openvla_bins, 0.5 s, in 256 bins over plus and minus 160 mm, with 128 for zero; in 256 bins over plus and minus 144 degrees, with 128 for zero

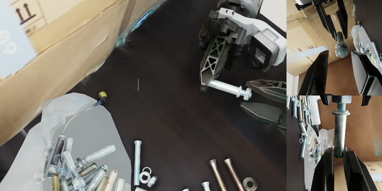R 85 -19 528, -40 82 -41, -14 -50 -86, 10. L 142 2 503, -90 -30 32, -2 76 65, 30. Camera 562, 0 -46 -89

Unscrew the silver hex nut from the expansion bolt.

128 128 128 128 128 128 0 128 127 128 108 121 136 98
